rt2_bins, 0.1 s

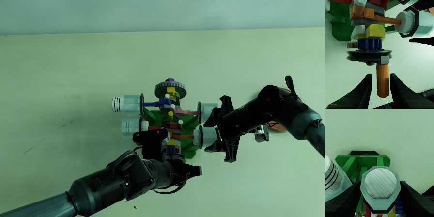R 295 -107 120, 1 50 -87, -100 3 1, 60. L 198 -9 148, 25 -35 -90, -4 -94 35, 30. Camera 18 12 855, 44 0 -90, -2 -100 -1

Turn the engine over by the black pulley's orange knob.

0 128 129 128 128 128 128 98 128 128 128 128 128 128 175
